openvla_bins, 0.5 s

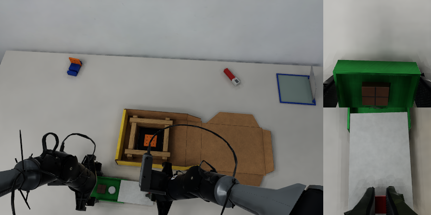R -30 238 760, -52 34 79, 11 -88 45, 10. L -189 230 784, 17 47 87, 8 -88 46, 66. Camera 821, 0 -46 -89

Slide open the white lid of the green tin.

128 128 128 128 128 128 0 127 125 123 128 130 128 206
